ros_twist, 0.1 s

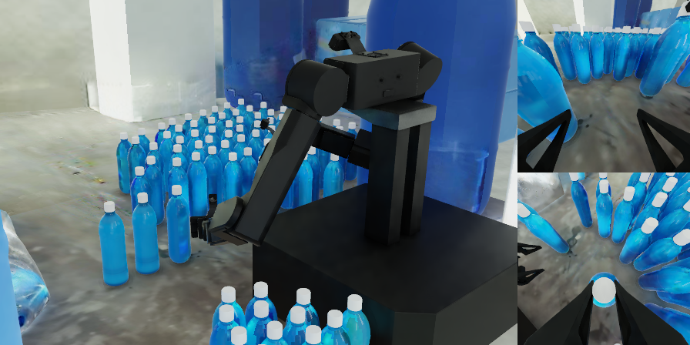R 481 -42 299, 59 43 -68, 58 -82 -2, 29. L 427 221 156, 82 -53 -22, -54 -84 2, 99. Camera -976 1230 954, 71 -61 -34, -65 -76 0

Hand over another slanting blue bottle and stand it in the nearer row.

right_twist: {linear: {x: -0.020, y: 0.129, z: 0.004}, angular: {x: -0.05, y: -0.06, z: 0.64}}
right_gripper: {position: 0.000}
left_twist: {linear: {x: -0.015, y: -0.113, z: 0.032}, angular: {x: -0.03, y: 0.06, z: -0.54}}
left_gripper: {position: 0.100}
